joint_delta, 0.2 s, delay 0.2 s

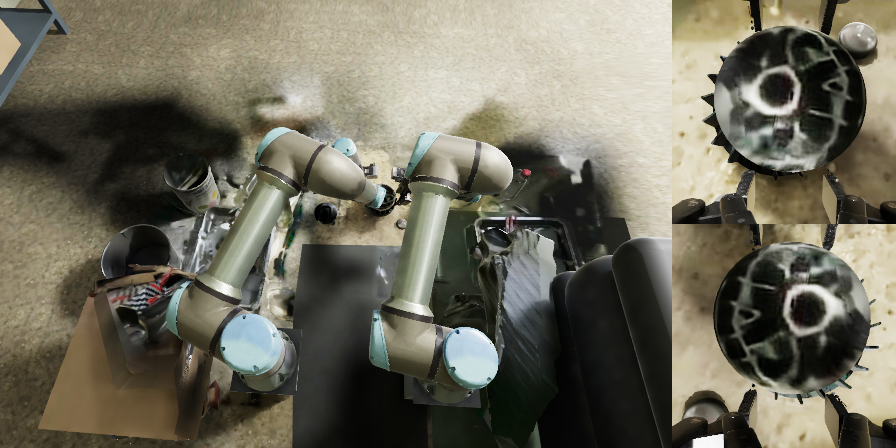R joints 79 -19 81 -149 -77 79, 694 -164 74, 0 24 -97, 100 -1 0, 52. L joints 65 -15 75 -157 -105 -115, 695 -21 75, 0 -28 -96, -100 0 0, 52. Camera -141 38 1413, 46 3 -89, 6 -100 0

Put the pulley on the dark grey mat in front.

R506502498498500506501 L494504495499501495501
